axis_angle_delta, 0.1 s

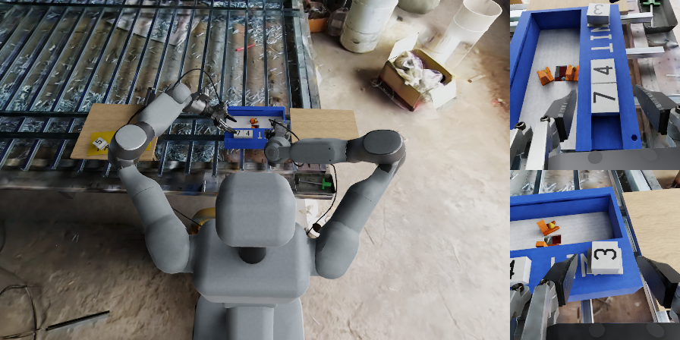R 613 -105 200, 76 -9 -64, -11 -99 0, 66. L 638 88 195, 5 -71 -70, -100 -6 -1, 61. Camera -197 8 1206, 51 -1 -86, 2 -100 3

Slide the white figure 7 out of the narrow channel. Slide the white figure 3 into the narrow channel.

right position: 0.0 0.0 0.0; gripper: 6.7
left position: 0.1 1.0 -0.4; rotation: 0.02 0.00 -1.00 2.5; gripper: 6.2
